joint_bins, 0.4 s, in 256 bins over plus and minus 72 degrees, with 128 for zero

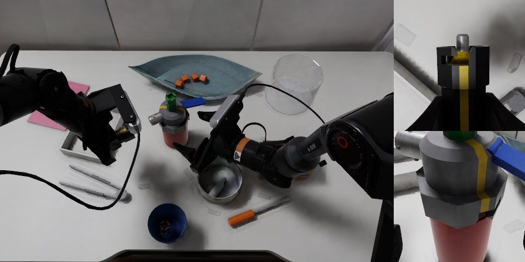R joints 27 121 -38 -29 -59 3, 337 -11 90, 52 78 -35, 83 -56 0, 92. L joints -21 96 -56 -13 44 49, 294 152 131, 12 -22 -97, -87 -49 0, 28. Camera 0 -28 706, 48 0 -88, 1 -100 0

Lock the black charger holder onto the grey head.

129 134 123 130 128 127 236 127 130 126 129 128 126 45
